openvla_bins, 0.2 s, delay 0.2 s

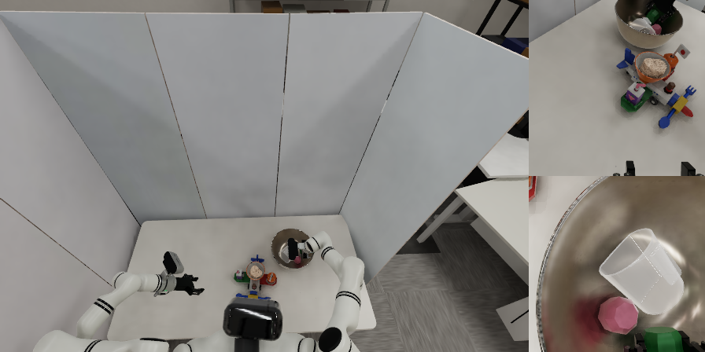R 199 385 1320, -4 37 93, -3 -93 37, 39. L -280 455 1063, 51 37 78, 58 52 -63, 53. Camera 1295, 1 -66 -75

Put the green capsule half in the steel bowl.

128 128 128 128 128 128 227 128 128 128 128 128 128 231
